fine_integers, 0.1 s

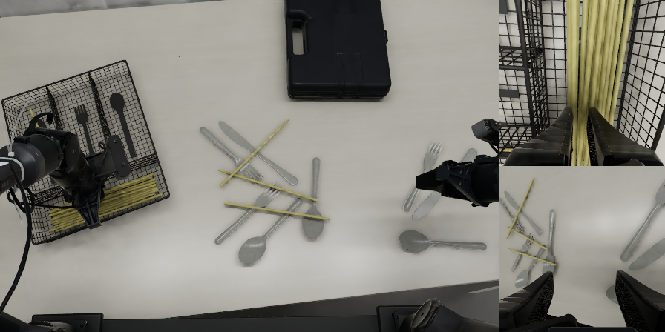R 234 -331 145, 24 49 -84, -5 -85 -52, 59. L 265 272 33, 1 3 -100, -94 -34 -2, 14. Camera -2 0 849, 37 -3 -93, -3 -100 2
23430,-33136,14497,-25843,1522,-3021,5923,26497,27235,3275,-25490,17881,195,1421

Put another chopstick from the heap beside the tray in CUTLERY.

23455,-33115,14506,-25838,1530,-3030,5954,26073,27357,4037,-25544,17951,423,1375
